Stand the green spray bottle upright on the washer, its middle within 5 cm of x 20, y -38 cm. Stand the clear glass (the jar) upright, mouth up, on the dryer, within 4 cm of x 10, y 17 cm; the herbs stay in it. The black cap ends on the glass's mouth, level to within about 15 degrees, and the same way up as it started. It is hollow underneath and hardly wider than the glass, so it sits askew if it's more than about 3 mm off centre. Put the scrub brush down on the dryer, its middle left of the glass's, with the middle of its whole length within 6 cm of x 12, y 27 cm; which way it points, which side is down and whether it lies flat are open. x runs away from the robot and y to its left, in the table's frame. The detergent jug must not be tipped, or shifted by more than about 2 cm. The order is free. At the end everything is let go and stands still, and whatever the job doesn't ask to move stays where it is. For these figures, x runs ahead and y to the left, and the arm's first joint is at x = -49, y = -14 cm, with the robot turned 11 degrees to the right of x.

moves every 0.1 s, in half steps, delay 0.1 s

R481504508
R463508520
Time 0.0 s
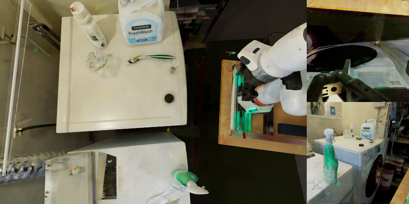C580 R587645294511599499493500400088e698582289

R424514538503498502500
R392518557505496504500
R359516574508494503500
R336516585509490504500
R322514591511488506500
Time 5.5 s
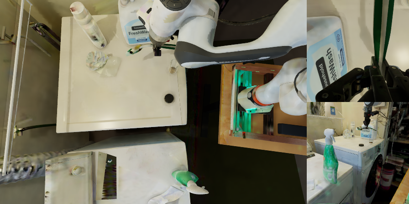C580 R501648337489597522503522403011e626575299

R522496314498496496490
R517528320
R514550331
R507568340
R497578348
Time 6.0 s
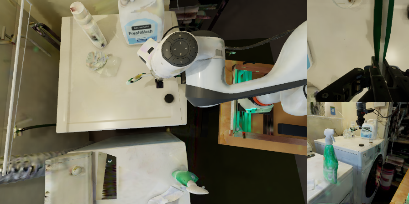C580 R503653302490597521505521402011e628574293

R486580349
R477582348
R476580359
R474574371
R475566404
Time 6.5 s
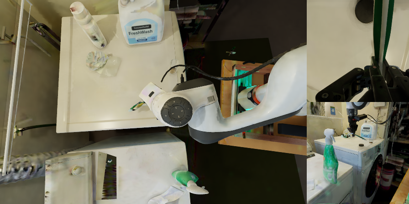C580 R502669274490597521505522403011e623576289

R474558431
R474546461
R477538480
R480520490
R483508492
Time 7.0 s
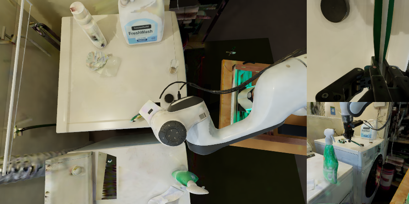C580 R501678266491597521505522403011e618578287

R485500494
R486496492
R486496492
R488496493
R489500494
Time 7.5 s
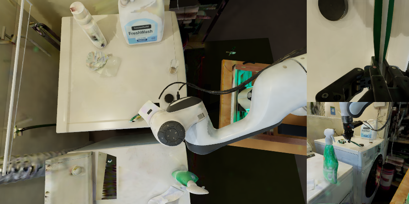C580 R500678266490597521505521402011e617579287

R494502495
R498502496
hold
hold
R504498501
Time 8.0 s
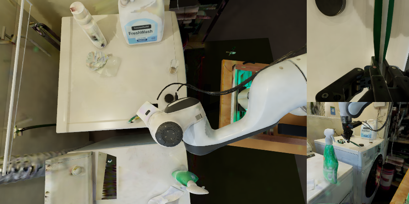C580 R499679265490597520505521402011e615580287

R505498504
R505498504
R505498504
R505498504
R503498502
R503498502
hold
